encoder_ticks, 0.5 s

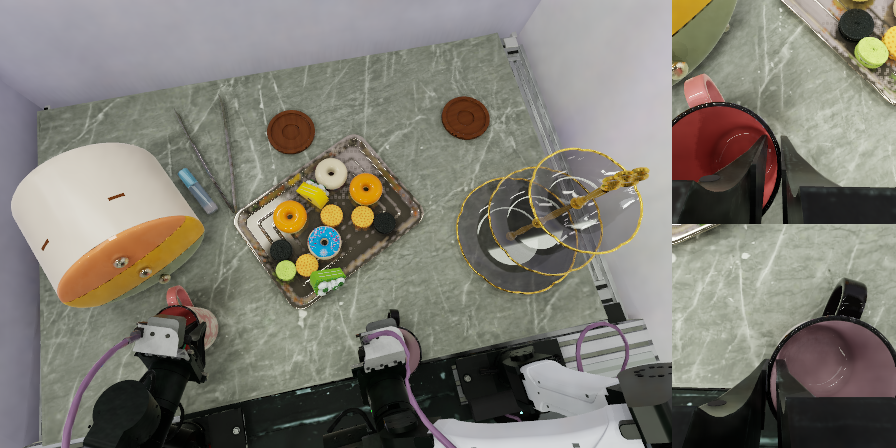R joints 93 89 55 -57 45 91, 84 -49 82, 71 2 -70, 3 -100 0, 7. L joints -25 14 17 -32 -5 -3, 189 233 111, 83 -28 -49, -32 -95 1, 10. Camera 148 3 761, 25 -5 -97, -20 -98 0
3107,3065,2678,1400,2564,3088,7,1759,2208,2240,1686,1988,2014,10

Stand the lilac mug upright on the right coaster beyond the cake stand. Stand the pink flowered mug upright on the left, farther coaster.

3035,3040,2920,1143,2572,3065,0,1589,2361,2519,1528,1839,1919,0
